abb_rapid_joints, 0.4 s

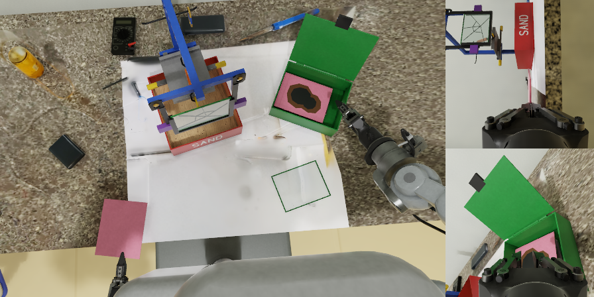R joints 7 -6 -85 118 136 18 -4, 453 -334 127, 82 25 -51, -28 -61 -74, 21. L joints 120 -56 -5 -86 57 20 -76, 107 270 29, 100 -9 -1, -1 0 -100, 3. Camera 129 1 1044, 24 -2 -97, -7 -100 0
T_ROB_R: MoveAbsJ [6.8,-5.7,-85.1,118.3,135.7,17.8,-3.9], vmax, fine, tool0;
T_ROB_R: g_MoveTo 20.9;
T_ROB_L: MoveAbsJ [119.6,-55.5,-5.2,-86.4,56.8,20.1,-76.0], vmax, fine, tool0;
T_ROB_L: g_MoveTo 2.9;

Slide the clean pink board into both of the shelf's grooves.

T_ROB_R: g_MoveTo 21.7;
T_ROB_L: MoveAbsJ [123.0,-45.1,-9.2,-97.9,55.4,19.8,-68.3], vmax, fine, tool0;
T_ROB_L: g_MoveTo 0.0;
